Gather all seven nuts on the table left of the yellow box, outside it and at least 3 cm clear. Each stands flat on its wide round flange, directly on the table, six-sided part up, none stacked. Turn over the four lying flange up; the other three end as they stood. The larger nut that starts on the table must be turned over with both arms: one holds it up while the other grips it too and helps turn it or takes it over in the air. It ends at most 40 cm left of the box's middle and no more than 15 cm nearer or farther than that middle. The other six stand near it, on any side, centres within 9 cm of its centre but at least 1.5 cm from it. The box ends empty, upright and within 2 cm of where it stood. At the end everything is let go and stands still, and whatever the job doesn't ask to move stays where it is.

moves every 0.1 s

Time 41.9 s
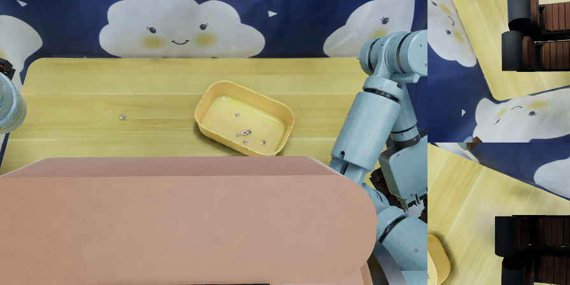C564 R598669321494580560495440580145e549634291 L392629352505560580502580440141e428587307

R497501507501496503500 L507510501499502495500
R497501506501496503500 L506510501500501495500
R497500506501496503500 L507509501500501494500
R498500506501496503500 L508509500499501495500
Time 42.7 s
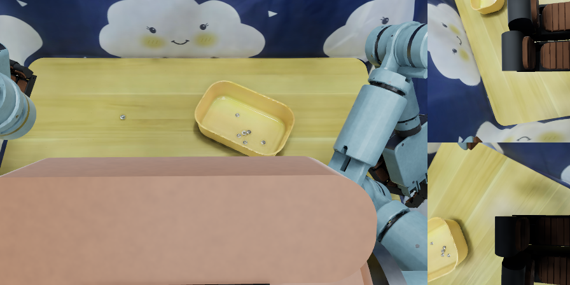C564 R594668328477575562491435576145e550632293 L400637354519559579512578439141e428587307

R501501502 L504505500
R500501502500498501500 L504505500500500497492
R498500505501496502500 L507508499499501495492
R497499505501496502500 L508508499499501494500
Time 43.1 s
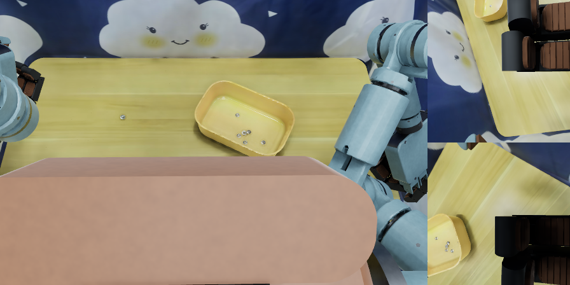C564 R593667331471574561489434574145e550632293 L404640354524558578516577438133e428588307

R497499505501496502500 L508508500499501494500
R497499506501495503500 L509508500499500495500
R497499506501495503500e506504502 L509508500500500495500
R498499506501496502500e506505502 L508508499499501494500
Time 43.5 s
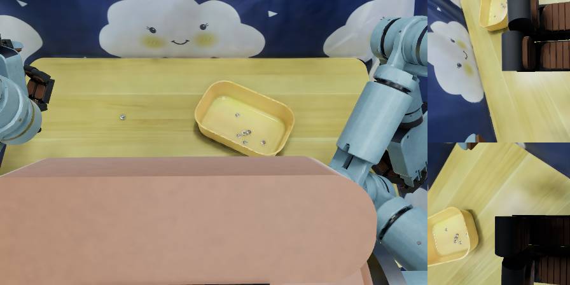C564 R590666335462570561486431571145e551632294 L409644355531555577522575438133e428589307

R499499505501496501500 L509507499499500494500
R497499505501495502500 L509507499499500494500e499497500
R497499505501495502500 L509507499499500494500e499497500
R497499506501495502500 L510507499499500494500
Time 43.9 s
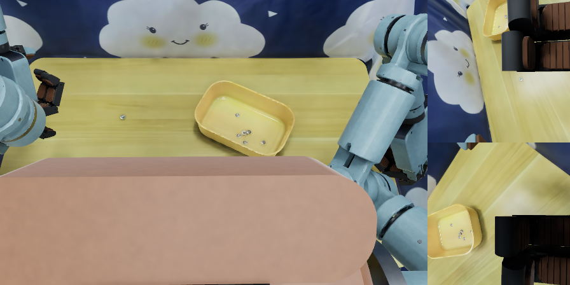C564 R589665338455567559482429568145e551632295 L414647355537553577529572437133e428589308

R498499505501496502500 L508507499499501495500
R498499504501496502500e506504502 L508506499500500494491
R497499505501495502500e507505502 L509506499499499494491
R499498505501495501500 L510506499499500494500
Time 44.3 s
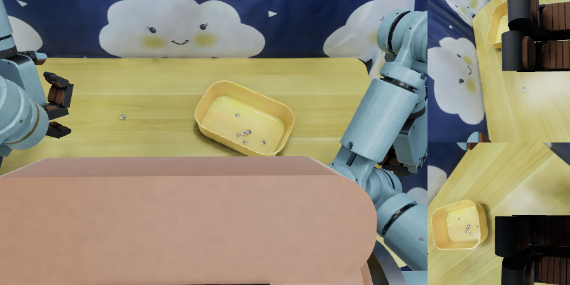C564 R587663341447564556480426564145e552632296 L419650355542549576535569436123e428590308

R497498505501495501500 L510506499499500493500
R497498506501495502500 L509506498499499494500
R498499504500496502500 L507505499499500496500
R498499503501496501500 L507504499499500495500
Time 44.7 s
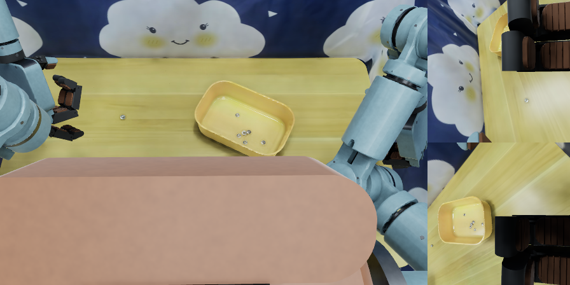C564 R586661343441561553477424561145e553631296 L424652354547546576540565436123e427591308

R497498504501494501500 L510505498499499493500
R497498505501494501500e506504502 L510505498499499493500
R497498506501494501500e507505503 L510505498499499493500e498497501
R499498505501494501500 L510505499499499494500e498497501
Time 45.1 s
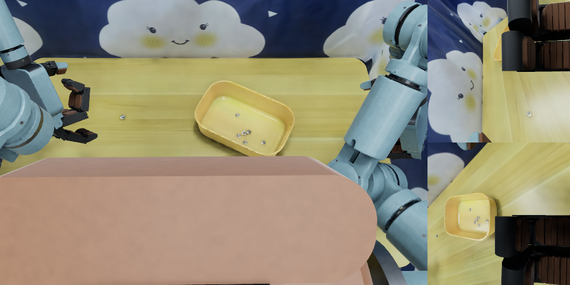C564 R583660346434558548472422556145e554632297 L429655354551541576548559435123e427591308

R500499502501497501500 L506502499499500496500
R499499502501497501500 L505502499499499496492
R497498504501494501500 L510503499499498493492
R497497505501493501500 L511504498499498492500
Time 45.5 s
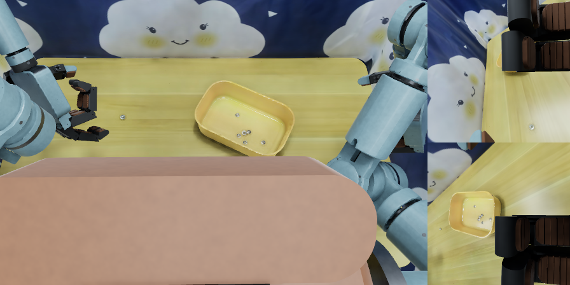C564 R582658348429556544469420551145e554631298 L433656354553537576554555436115e427592309

R497497505501494501500 L511504498498499493500
R498498504501495501500e507504503 L509503498498499494500
R498498504501494500500e508505503 L508503499499498493495
R499497505502493500500 L510503499499498492495
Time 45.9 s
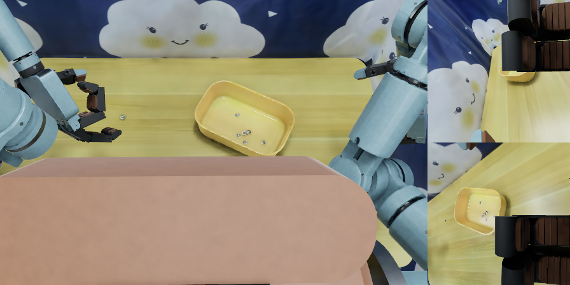C564 R580655351424553537465418545145e556631299 L439657353556532576561547436112e426593309

R497496505502493501500 L511502498498498492500
R497496505502493500500 L511502498498498492500
R498499503501496500500 L506502499499499495500
R498499503501495500500 L506501499498498495500e497497501
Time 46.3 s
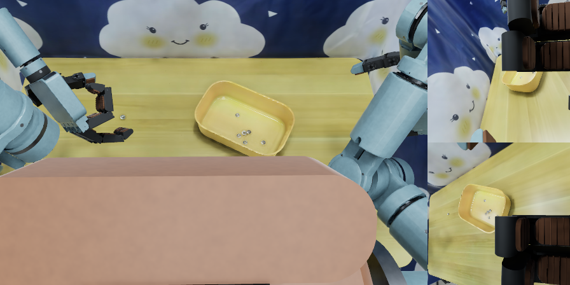C564 R579653353421552532462417540145e556631299 L443658353558528577566541436111e426595309

R497497504501491500500e507503502 L510500499498497492500e496497502
R497496505502491500500e508504503 L511500499498496491500
R500497504502494499500 L508501499498497493500
R499497504502493499500 L509500500498497492491
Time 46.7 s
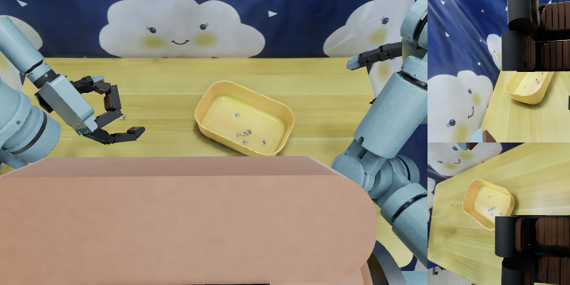C564 R576651356417551522456415530145e557631300 L449658353557522579574529439107e424595310

R497495505502490499500 L511499500498495490491
R497495505502490499500 L511499499497495489500
R497495505503489499500 L511499500496495488495
R497494505504487498500e509505502 L511498501496494488495
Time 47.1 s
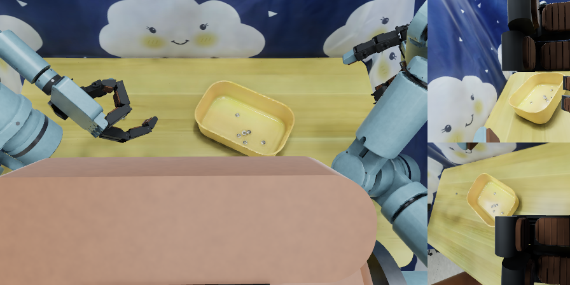C564 R574647359415552508450415516144e558631301 L455657353554515583582513444097e423597311

R498496504502490498500e510506503 L507498501497495491500e494498503
R500497504502490497500 L506497502497494490496e492498504
R498494505504486496500 L509494504496492486495
R498494505505485495500 L507495504495491485494
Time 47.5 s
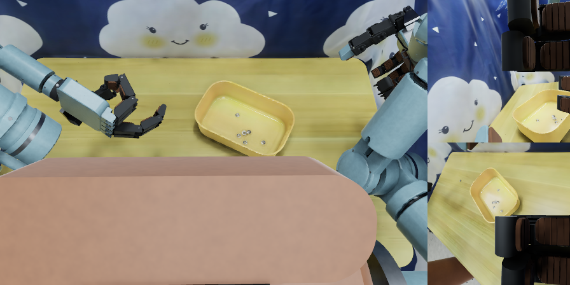C564 R573643361417555496445417502144e560632302 L459656354549511587587497451091e421598311

R499496505505485495500 L505495504494491486495
R500497504504485494500 L503496506494490486494
R500498503504486493500 L501496507494490486495
R500500503504486493500 L498496507494490487495e486501505
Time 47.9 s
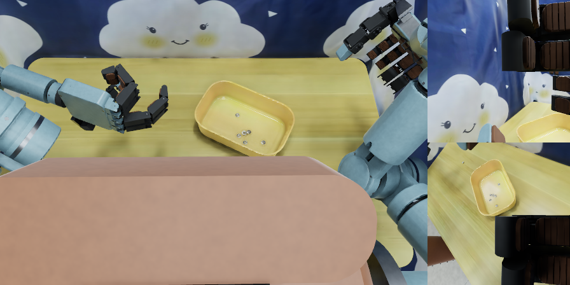C564 R572640363427565479438424478144e562634301 L461653357536509593590471468077e418602313

R500501502504486493500 L496495508494489487500e486499505
R500503501504487493500 L494494509493489487494
R499505500504486492500 L492497509493489488494
R497507499503486491500 L490498510493489489493
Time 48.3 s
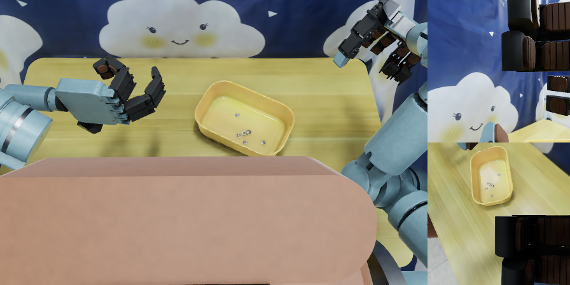C564 R571640364443576469437435458145e563639299 L459651361522513597586452487065e413604314

R496509498502487491500 L489498509494489489495
R498507498501493495500 L492499505497493493500e486500504
R497509497501495496500 L492500505496495494494e484499504
R494512496501491494500 L489498509495492492493
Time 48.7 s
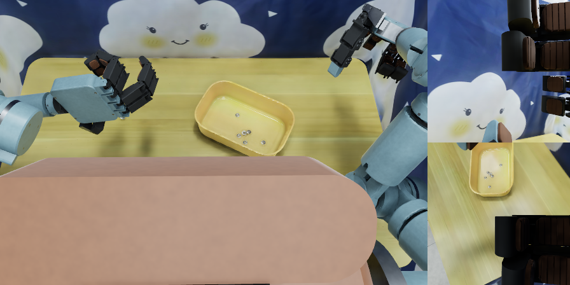C564 R568643363455582464438443446145e564643295 L456651364512518598581441500056e409605315

R494512496500491494500 L489500507495492493500
R493511496499493496500 L491501505496494495494
R492512495499495497500 L491501505497495496493
R492512495499495496500 L491501504497495495500
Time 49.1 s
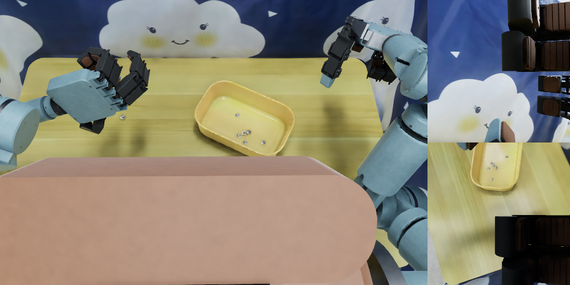C564 R565647361466585460440448439145e564646292 L452651366505523597575435511047e407607315

R491512494499494496500 L492501504497494495500e489501502
R492511495499495497500 L492501504497495496500e489499502
R492510495498496498500 L492499504497496496493
R491510494498496498500 L492500504498496497493
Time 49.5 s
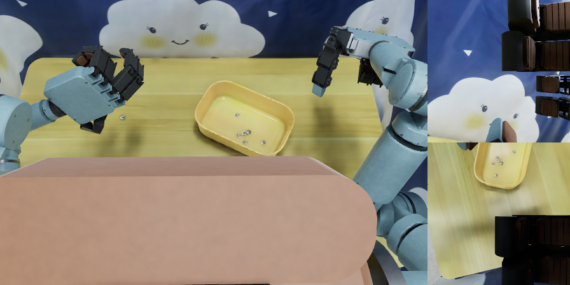C564 R562649360473586458443450435145e563648289 L450652367501527596570431519042e404607316

R491511494498496498500 L493501503498496497500
R491511494498496498500 L493501503498496497500
R491510494498496498500 L493501503498497497500
R491510494498496498500 L493501503498497497500
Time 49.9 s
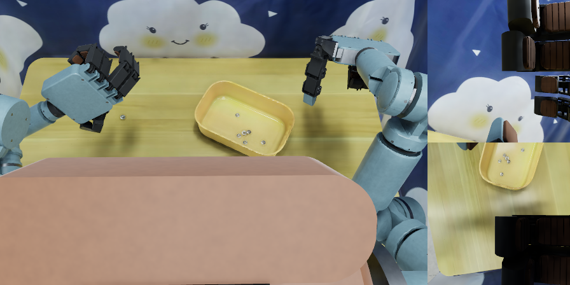C564 R557653357480586454446451431145e562650286 L448652369496530595565429525039e403608316

R491510495498497497500 L492501503498496498500
R495507496 L495500502498498499500
R495507496499498499500 L495501502498498498482e491499501
R492509494498497499500 L493501503498496498482e490501501
